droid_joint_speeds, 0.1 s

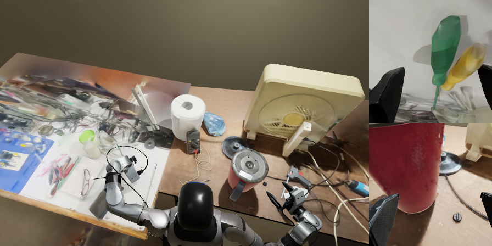R joints 30 -52 -76 -4 45 40 86, 159 -346 149, 82 50 -27, 50 -86 -6, 82. L joints 99 118 102 26 29 -55 -49, 276 348 21, 30 15 -94, -62 79 -7, 69. Camera -141 33 1043, 57 3 -82, 6 -100 0

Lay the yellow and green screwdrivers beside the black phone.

[0.00, 0.00, 0.00, 0.00, 0.00, 0.00, 0.00, 0.00, 0.00, 0.00, 0.00, 0.00, 0.00, 0.00, 0.00, 0.14]
